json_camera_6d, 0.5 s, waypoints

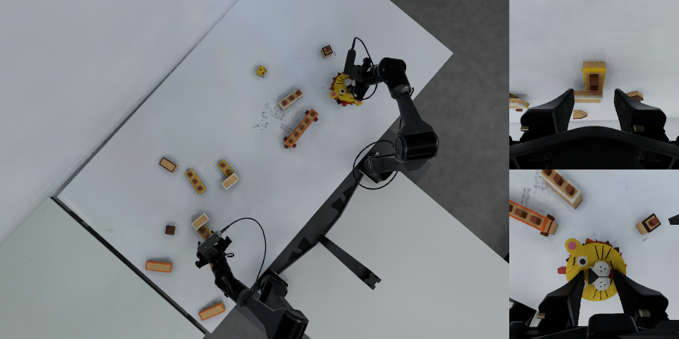R 345 -304 1261, -25 -1 97, 22 -97 5, 50. L -170 252 1278, -39 -45 80, -77 63 -3, 54. Camera 1340, 0 -4 -100
{"right": {"position": [0.345, -0.304, 1.261], "rotation": [-0.943, -0.227, -0.244, 0.223, -0.974, 0.045], "gripper": 0.050}, "left": {"position": [-0.170, 0.252, 1.278], "rotation": [0.494, 0.630, 0.600, -0.775, 0.632, -0.025], "gripper": 0.054}}

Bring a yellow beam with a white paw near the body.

{"right": {"position": [0.345, -0.304, 1.261], "rotation": [-0.943, -0.226, -0.244, 0.221, -0.974, 0.047], "gripper": 0.051}, "left": {"position": [-0.171, 0.247, 1.299], "rotation": [0.500, 0.639, 0.585, -0.780, 0.626, -0.017], "gripper": 0.056}}
